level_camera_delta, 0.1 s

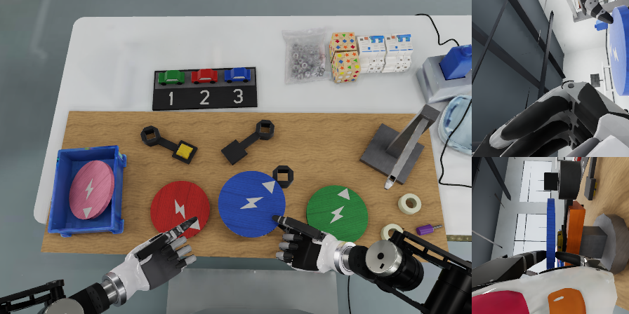R 42 761 151, -80 -1 60, 1 100 2, 9, tips -24 127 187, -25 161 192, -32 130 140, -50 131 138, -69 135 136. L -106 673 130, 72 -34 61, 11 92 38, 30, tips 25 122 190, 26 172 195, 33 132 139, 50 134 137, 68 137 135. Camera 875, -4 94 35, 100 4 0

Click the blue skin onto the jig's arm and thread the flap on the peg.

R499502499500499500491i500500500 L500500500500500500506i500499500
